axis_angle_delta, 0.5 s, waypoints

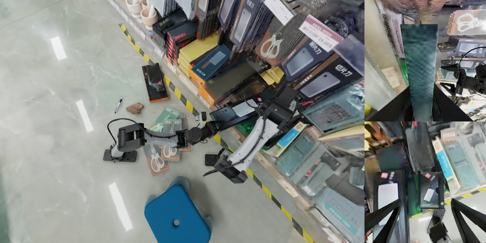R 152 -473 301, 18 -46 -87, -92 -39 1, 98. L 167 -277 206, 52 -85 -4, 1 -3 100, 22. Camera -112 -104 964, 35 4 -94, 5 -100 -3

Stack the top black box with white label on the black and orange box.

right position: 0.0 0.0 0.0
left position: -12.4 16.1 1.9; rotation: -0.18 -0.13 0.98 9.0; gripper: 0.8
